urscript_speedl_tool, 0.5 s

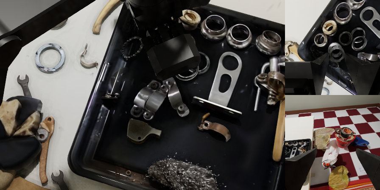R 365 474 47, 33 62 71, 90 0 -43, 85. L 21 709 331, 12 99 5, 37 0 -93, 32. Camera 749, 0 95 31, 100 0 0

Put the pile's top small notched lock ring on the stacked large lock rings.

speedl(in_tool([0.000, 0.000, 0.000, 0.00, 0.00, 0.00]), a=5) # right
rq_move(3) # right
speedl(in_tool([-0.224, -0.057, -0.041, 0.04, 0.00, -0.30]), a=5) # left
rq_move(174) # left
